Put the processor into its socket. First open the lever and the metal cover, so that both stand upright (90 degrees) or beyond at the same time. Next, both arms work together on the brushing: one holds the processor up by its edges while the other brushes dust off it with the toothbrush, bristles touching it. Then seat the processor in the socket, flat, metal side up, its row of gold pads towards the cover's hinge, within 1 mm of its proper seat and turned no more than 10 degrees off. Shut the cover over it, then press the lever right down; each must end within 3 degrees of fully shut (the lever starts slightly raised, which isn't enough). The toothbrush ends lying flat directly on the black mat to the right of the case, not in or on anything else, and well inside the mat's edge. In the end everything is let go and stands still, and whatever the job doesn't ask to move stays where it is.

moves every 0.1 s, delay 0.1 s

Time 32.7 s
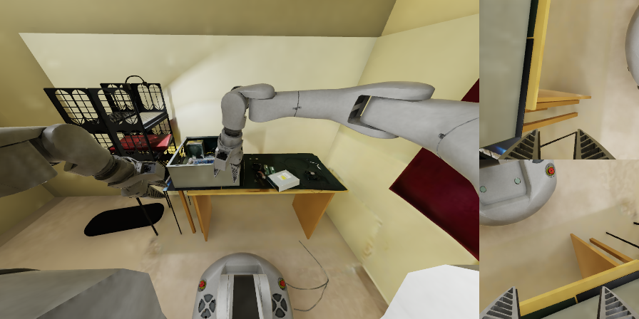C533 R485603364485597518404481520079e580528326 L425605346507588548515546413034e381520233 E500533

R494493498501490492500 L498501502498506506500
R495495497501491492500e478473501 L498500502498505505500
R496495497501491491500e477473500 L498499503499505506500
R494493498502491492500 L498500503499506506500
R495495499502493495500 L499501501498504504500
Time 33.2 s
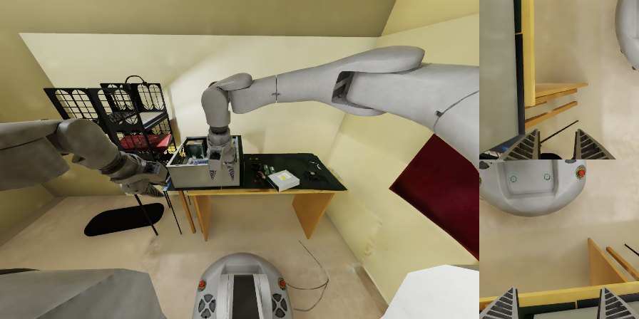C533 R483601363497598518400496503079e568516327 L424605347502590544501544410034e381518237 E500533

R499498498500497497500e492486498
Re497488498
R498496502
hold
hold
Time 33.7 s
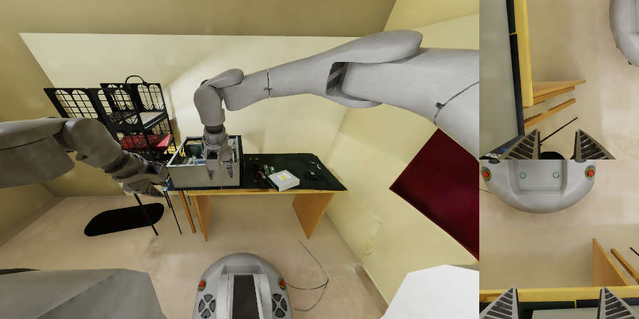C533 R482601362500598519400500499079e564512327 L424606347501590543498543410034e381517240 E500533

hold
B505499501
B510498502
B514498503
B518497503
B520496503
B521495503
B521495503
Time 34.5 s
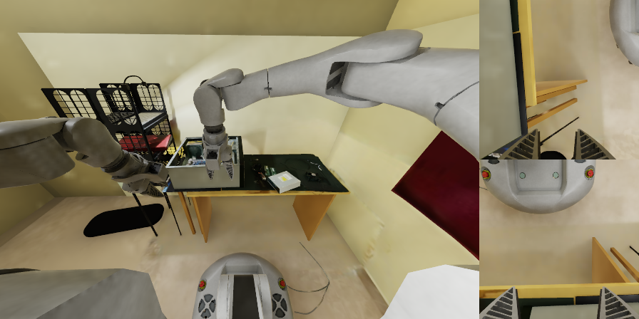C533 R478597363500598519400500501079e560508326 L420602350502590543496543410034e376514242 E500533

B521495503
B521495503
B521495503
B521495503
B521495503
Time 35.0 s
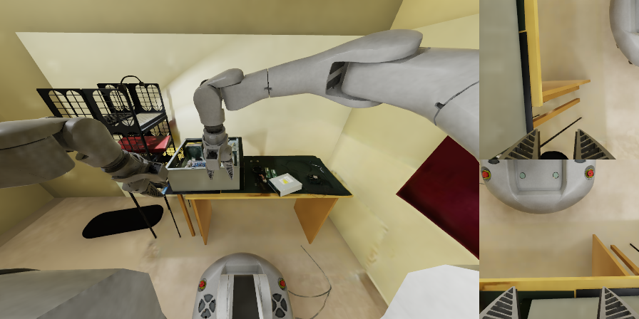C534 R481600362501598519400500501079e563511325 L423605349502590543496543410034e378517242 E500533

B521495503
B522495503
B522495503
B522495503
B521495504
